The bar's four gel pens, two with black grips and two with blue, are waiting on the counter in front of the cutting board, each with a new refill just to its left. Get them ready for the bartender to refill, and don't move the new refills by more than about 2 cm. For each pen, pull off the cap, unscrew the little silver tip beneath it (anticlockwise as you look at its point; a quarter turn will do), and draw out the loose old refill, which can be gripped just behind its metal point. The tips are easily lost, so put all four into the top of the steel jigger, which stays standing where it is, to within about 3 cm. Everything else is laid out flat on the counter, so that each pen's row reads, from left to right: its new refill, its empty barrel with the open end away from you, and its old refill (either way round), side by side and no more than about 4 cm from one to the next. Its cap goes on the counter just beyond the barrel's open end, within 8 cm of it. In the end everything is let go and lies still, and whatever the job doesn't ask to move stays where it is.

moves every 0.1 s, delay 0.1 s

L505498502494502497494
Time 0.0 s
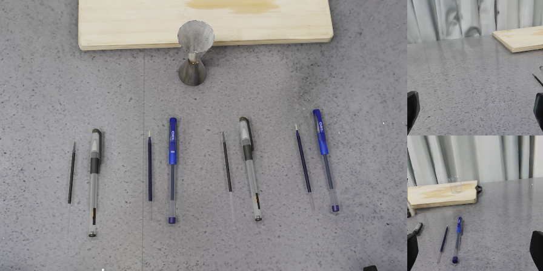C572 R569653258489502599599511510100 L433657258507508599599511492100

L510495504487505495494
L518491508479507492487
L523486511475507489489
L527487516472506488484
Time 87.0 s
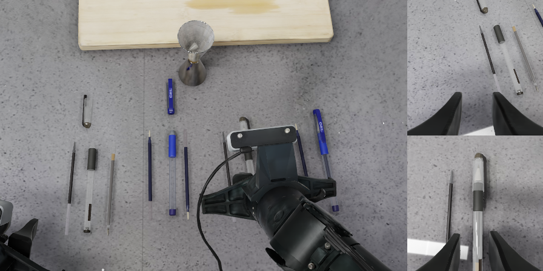C572 R526673288492587548599502514025 L458660272517578560596500473025

R501517498
R502513498
R502510497
R502510497
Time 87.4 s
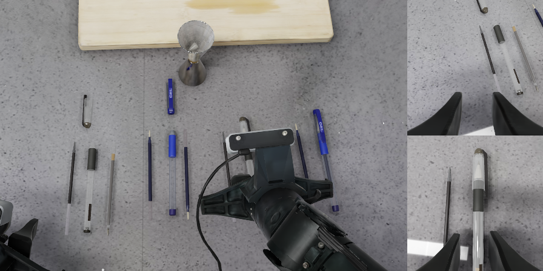C572 R526676289492587548599502514025 L458660272517578560596500473025

R502510497
R502510497
R502508497499501499474
R501505498500501499474
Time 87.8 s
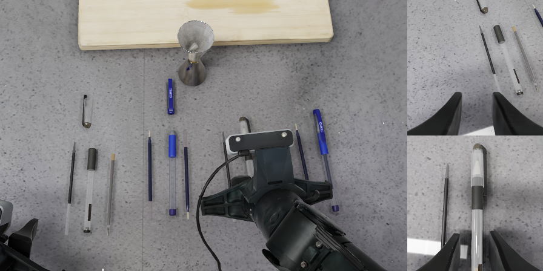C572 R527677288492588547599501513018 L458660272517578560596500473025

R500502499500500499489
R500502498499500499490
R500502498499499499490
R500501498499499499490
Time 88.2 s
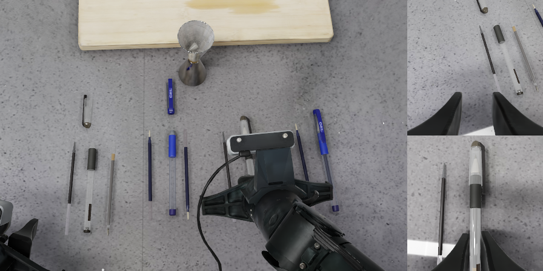C572 R527678288493588548599501512010 L458660272517578560596500473025

hold
hold
hold
hold
R500487499 L508499500501506502500
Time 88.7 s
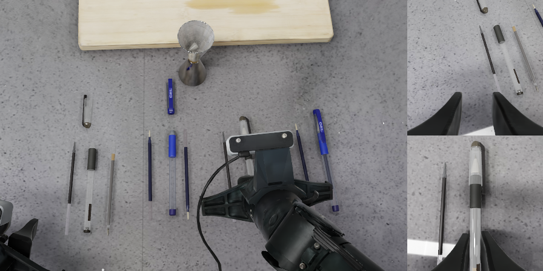C572 R527678288493588548599501513010 L458660272517578560596500473025

R500472500 L515498501502513504500
R496467498502494499490 L524498501503521507500
R491465496505486499490 L531498501504526508500
R489472496508478498490 L534497500505528508500
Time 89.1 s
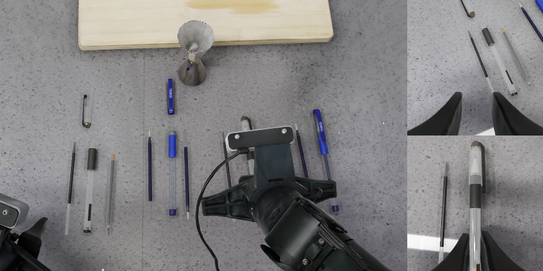C572 R527674287494589545599498516010 L462659273521578559591506460025

R489478497509473498490 L535496500506529507500
R488483497509471498490 L535496500506530507500
R487485497509470498490 L536495500505530507500
R488486498510471499490 L536495499505530508500
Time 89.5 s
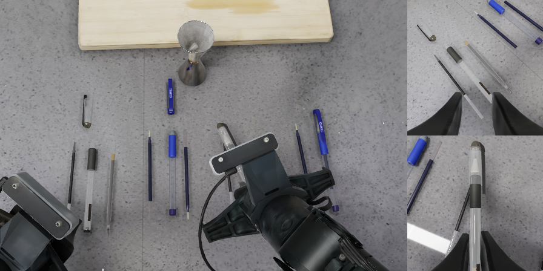C572 R524670284485588546589492545010 L472659273532577554572517433025

R487486498510471499490 L536495498505529507500
R486486498511471500490 L535497497505529508500
R486485498511471500490 L534498496504529508500
R487484498511471500490 L534498495503530508500
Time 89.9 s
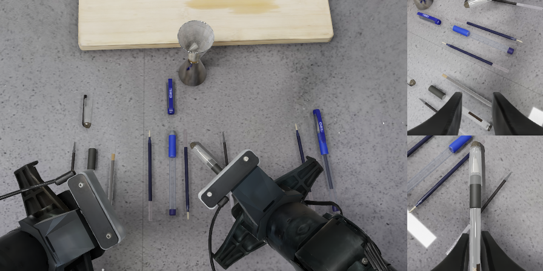C572 R521669281472586542564484575010 L484659274542578546540529413025

R487484497510472500490 L534497494503530508500
R487485497510472500490 L530497494503527507500
R488485497510472499490 L527498493502524506500
R489486496510472499490 L517497492500515503500
